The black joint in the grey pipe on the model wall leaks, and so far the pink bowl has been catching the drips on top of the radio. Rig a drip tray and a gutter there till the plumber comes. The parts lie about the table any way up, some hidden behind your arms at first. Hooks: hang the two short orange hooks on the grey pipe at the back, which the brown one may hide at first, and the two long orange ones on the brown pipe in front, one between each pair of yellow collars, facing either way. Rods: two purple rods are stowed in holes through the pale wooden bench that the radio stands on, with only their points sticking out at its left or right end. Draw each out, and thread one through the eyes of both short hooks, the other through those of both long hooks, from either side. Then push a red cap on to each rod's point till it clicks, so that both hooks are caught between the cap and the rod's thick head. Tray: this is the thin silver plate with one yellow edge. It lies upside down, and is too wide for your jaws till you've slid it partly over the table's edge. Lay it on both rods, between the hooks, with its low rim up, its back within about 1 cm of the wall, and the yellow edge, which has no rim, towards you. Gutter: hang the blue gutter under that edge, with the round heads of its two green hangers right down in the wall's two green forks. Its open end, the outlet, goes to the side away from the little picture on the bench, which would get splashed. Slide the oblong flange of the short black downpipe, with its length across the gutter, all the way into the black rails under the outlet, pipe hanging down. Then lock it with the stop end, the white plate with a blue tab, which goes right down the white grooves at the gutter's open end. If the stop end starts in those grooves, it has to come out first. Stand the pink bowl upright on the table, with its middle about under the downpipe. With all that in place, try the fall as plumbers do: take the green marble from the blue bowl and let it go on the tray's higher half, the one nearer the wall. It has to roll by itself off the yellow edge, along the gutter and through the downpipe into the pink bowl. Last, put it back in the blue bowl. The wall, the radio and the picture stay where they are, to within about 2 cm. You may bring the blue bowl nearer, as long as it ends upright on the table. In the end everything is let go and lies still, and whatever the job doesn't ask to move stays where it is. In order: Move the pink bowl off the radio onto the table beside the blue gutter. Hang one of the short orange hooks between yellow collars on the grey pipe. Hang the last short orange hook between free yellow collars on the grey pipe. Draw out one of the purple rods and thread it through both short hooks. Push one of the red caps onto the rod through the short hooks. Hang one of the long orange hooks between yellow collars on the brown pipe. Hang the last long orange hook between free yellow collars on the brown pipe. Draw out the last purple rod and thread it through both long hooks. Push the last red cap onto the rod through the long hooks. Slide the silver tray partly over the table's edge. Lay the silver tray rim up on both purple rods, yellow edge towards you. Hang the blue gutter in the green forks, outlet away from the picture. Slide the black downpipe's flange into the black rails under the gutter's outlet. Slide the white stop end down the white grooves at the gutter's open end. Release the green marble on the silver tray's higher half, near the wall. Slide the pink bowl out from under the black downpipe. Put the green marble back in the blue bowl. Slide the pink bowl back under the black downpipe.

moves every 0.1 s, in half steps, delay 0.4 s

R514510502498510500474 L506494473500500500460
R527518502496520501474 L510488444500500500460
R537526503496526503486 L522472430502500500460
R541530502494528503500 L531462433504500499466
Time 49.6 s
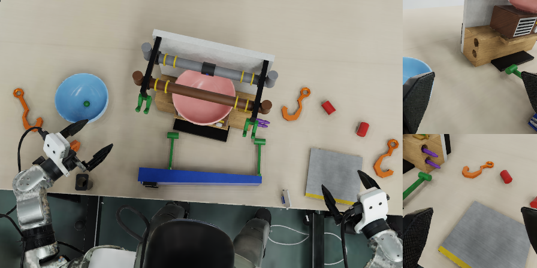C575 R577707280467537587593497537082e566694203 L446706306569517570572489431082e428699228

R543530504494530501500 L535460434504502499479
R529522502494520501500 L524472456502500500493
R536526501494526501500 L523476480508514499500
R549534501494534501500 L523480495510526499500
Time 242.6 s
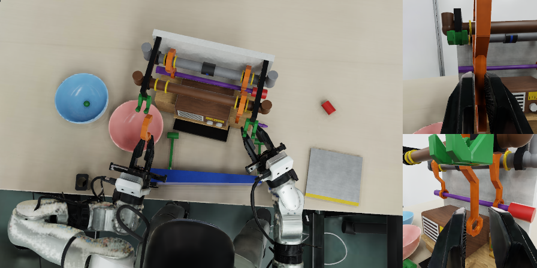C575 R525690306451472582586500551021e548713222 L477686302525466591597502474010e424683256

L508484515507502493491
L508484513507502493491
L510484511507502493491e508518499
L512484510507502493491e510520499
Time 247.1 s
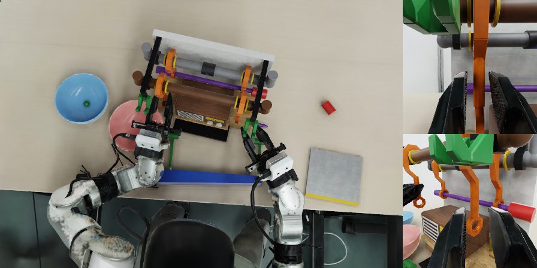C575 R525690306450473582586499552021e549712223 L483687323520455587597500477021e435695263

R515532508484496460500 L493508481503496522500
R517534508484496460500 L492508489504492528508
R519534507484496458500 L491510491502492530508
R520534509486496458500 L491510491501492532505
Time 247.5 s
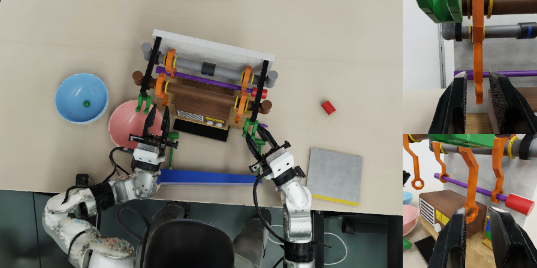C575 R527695307442489581582486556021e555710224 L481691316522456587597505478021e433695260

R520534509486496458500 L491510491501492532500
R519536507484496458500 L490512489501490534500
R521538507484496458500 L490512489501490536500
R521536507484496460500 L488512490502490540500e481484482
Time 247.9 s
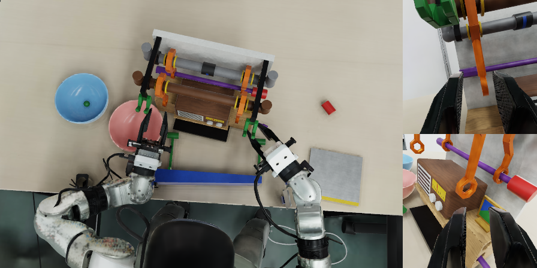C575 R529700308439511578574472562021e562705227 L480692315526458587596523483028e430692258

R522534509484498462500 L488514490502490542500e483484480
R523532509485498464500 L486510490504488544500
R525532508487498464500 L489506492506488544500
R525532508487498464500 L486510490505488546500
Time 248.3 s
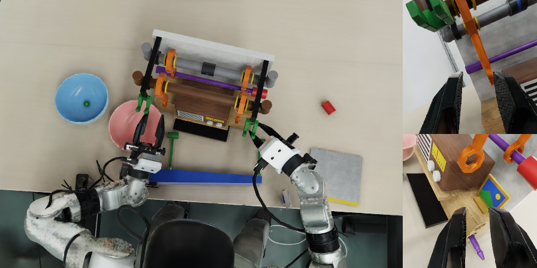C575 R531706308440533573562460568021e567700231 L478694313529464588589544488029e427688257

R526528510489500463500 L486514488503488546500
R526526510489500465500 L486516488503488546500
R525526508489500465500 L486516488503488546500
R525526508489500465500 L486516488503490546500
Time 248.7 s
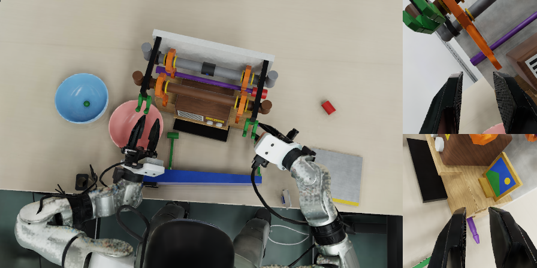C575 R534711309447551567550454574021e571696236 L476696312532469589575566496029e425685255

R528526510489500465500 L484516488501488546500
R530526510489500463500 L484518488501488546500
R532526512488498461500 L484518488503488546500
R530522510491500465500 L484516486503488548500
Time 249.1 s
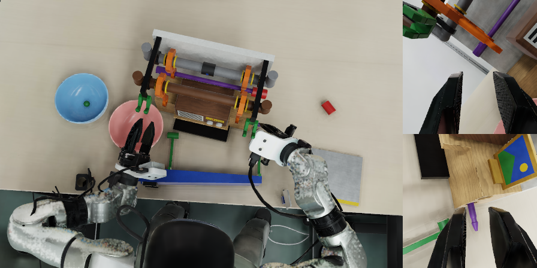C575 R536716310456565561537451579021e572692241 L473697310534476591554584502029e423682254

R526518510494502471500 L484516486503488548500
R522508509497504482500 L482514488503488548500
R518500510501504492500 L482512490502488544500
R513494508 L489510492502492530500
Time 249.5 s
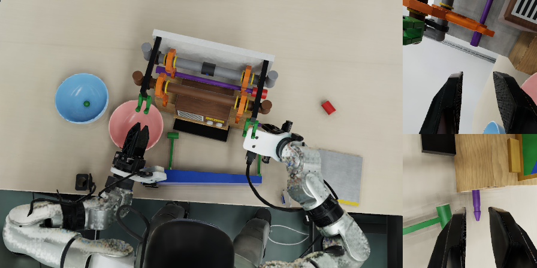C575 R538721311469578554524451584021e572689245 L471700308533483593529595507029e422680253

R512490510506504497500 L488510490502492528500
R512490510506504497500 L488512490501492532500
R512490510506504497500 L491508491500494530500
R509490509 L491508491501494524500e499510494
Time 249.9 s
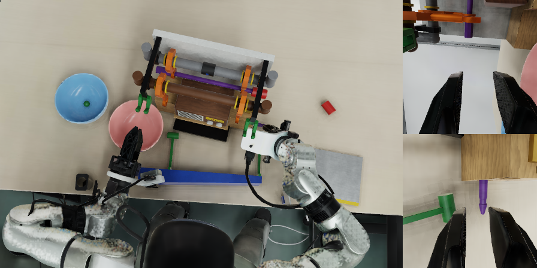C575 R540723310474581552520452585021e571687247 L468702307530489595504599510029e423680254

R507492507 L493510491501496522500e499512492
R505494505 L495504493502496514500
R503496504 L498498498503498508500
L499502496
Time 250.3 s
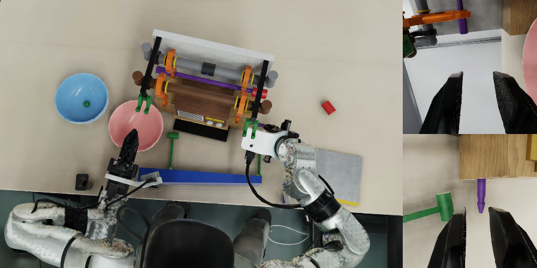C575 R540723311475581553520451585021e571687247 L467703306528493596487599510029e423681254

L499504496
L499504496
L499504496
L499504496
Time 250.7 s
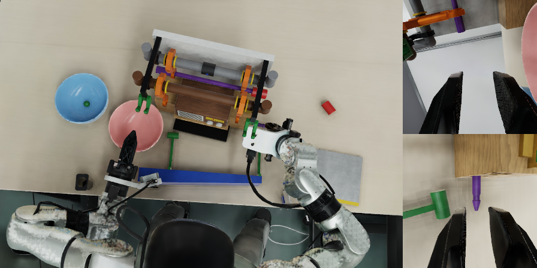C575 R541722312476580554521450584021e571687247 L466703306526493596481598512029e423682253

hold
hold
hold
hold
